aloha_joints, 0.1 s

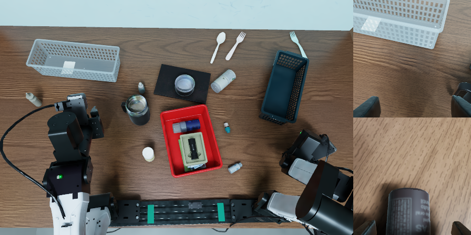R joints -30 85 14 21 34 21, 185 -466 22, 18 -75 -64, -92 -36 17, 51. L joints 8 43 42 -32 -1 0, 269 292 241, 83 15 -53, 17 -99 -1, 50. Camera 4 45 891, 36 -2 -93, -1 -100 2
[0.140, 0.752, 0.725, -0.557, -0.015, -0.006, 0.54, -0.516, 1.477, 0.236, 0.365, 0.596, 0.363, 0.56]

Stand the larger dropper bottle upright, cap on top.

[0.140, 0.752, 0.725, -0.557, -0.015, -0.006, 0.54, -0.525, 1.484, 0.242, 0.376, 0.565, 0.344, 0.55]
